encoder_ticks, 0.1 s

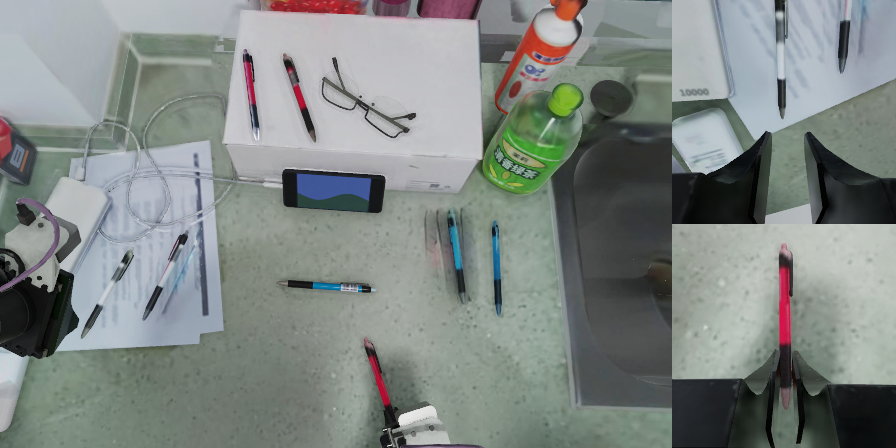R joints 66 82 12 33 39 26, 198 -92 19, 82 32 -47, 36 -93 -1, 9. L joints 10 80 55 -42 13 27, 288 338 100, 43 -15 -89, -34 -94 0, 27. Camera 220 -15 760, 31 2 -95, 8 -100 0
2800,2977,2188,2420,2488,2340,9,2159,2953,2678,1568,2193,2354,27

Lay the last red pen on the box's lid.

2801,2995,2172,2432,2492,2346,0,2160,2957,2681,1570,2197,2359,28
